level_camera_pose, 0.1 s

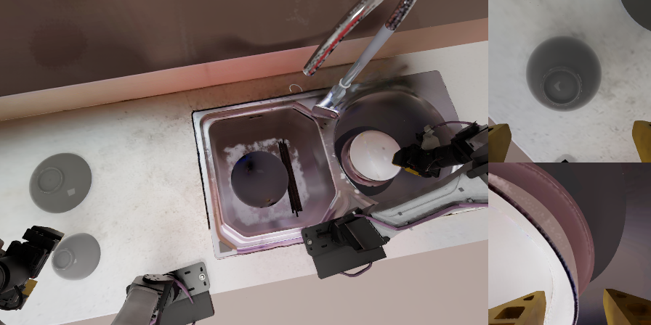R 505 781 175, -17 98 6, 91 18 -38, 40. L -424 562 -82, -15 99 6, 39 0 92, 86. Camera 699, 0 97 23, 100 0 0
R626695294483598506591518462040 L394641229485599506539500592086

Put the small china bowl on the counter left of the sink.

R626695294484598506591518462035 L394641229485599506539500592085
